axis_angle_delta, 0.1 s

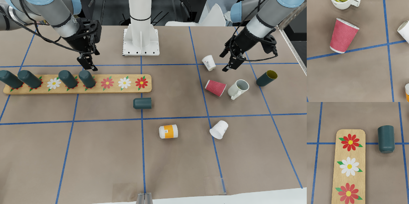R 413 -202 286, 0 23 -97, 100 -1 0, 88. L 440 374 295, 5 -23 -97, 98 -17 9, 88. Camera 856 3 810, -41 7 -91, 6 100 5

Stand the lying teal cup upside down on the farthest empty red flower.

right position: 0.0 0.0 0.0; gripper: 8.7
left position: -1.4 5.6 3.8; rotation: 0.94 -0.25 -0.22 5.1
